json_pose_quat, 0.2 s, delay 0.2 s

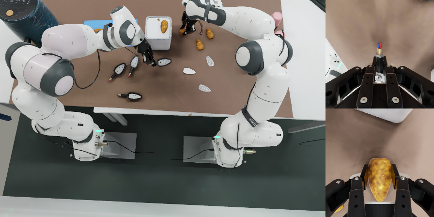R 636 -127 21, -12 31 -94, 94 34 0, 40. L 386 40 72, -33 -46 -82, 93 -3 -36, 15. Camera -142 -28 1145, 24 1 -97, 4 -100 0
{"right": {"position": [0.636, -0.127, 0.021], "rotation": [0.141, -0.565, -0.807, -0.096], "gripper": 0.040}, "left": {"position": [0.386, 0.040, 0.072], "rotation": [0.040, 0.654, 0.696, -0.293], "gripper": 0.015}}

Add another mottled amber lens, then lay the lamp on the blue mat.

{"right": {"position": [0.558, -0.120, 0.103], "rotation": [0.141, -0.602, -0.779, -0.106], "gripper": 0.001}, "left": {"gripper": 0.000}}
